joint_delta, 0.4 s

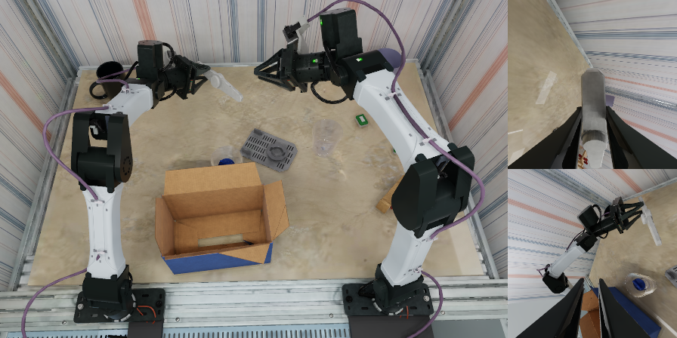R joints 20 104 101 -33 -51 39, 410 -25 329, 24 90 -36, 28 -42 -86, 19. L joints -7 134 103 -2 40 -74, 599 123 137, 57 -71 -42, 33 -27 90, 29. Camera -169 -2 936, 50 0 -87, -2 -100 -1

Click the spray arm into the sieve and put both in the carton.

R463514359730401587501 L459550537644602453485
